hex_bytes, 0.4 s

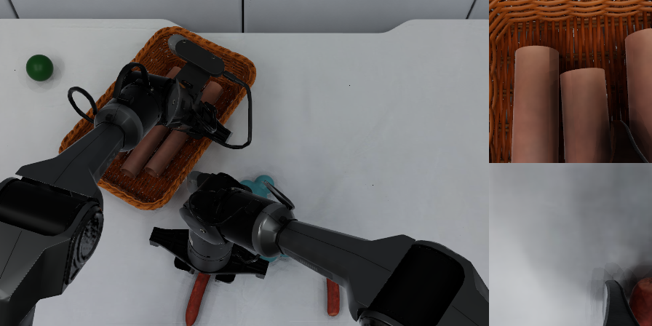R -53 916 302, -9 100 1, 96 9 -27, 31. L -77 897 547, 17 88 45, 85 11 -52, 33. Camera 931, 0 89 46, 100 0 0

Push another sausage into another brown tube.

7ED7FF80180A8077FFCAD8008008008018027F7AD7
